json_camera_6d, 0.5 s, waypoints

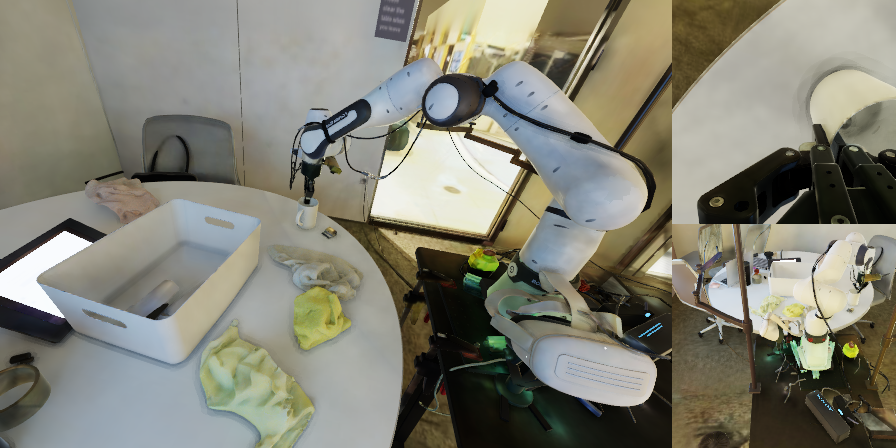R -115 -93 1074, -17 83 52, 17 55 -82, 6. Camera 594, 14 -84 -53
{"arm": {"position": [-0.115, -0.093, 1.074], "rotation": [0.970, 0.053, 0.238, 0.171, 0.550, -0.818], "gripper": 0.006}}

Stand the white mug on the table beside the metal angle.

{"arm": {"position": [-0.115, -0.090, 1.073], "rotation": [0.971, 0.048, 0.235, 0.171, 0.545, -0.821], "gripper": 0.000}}
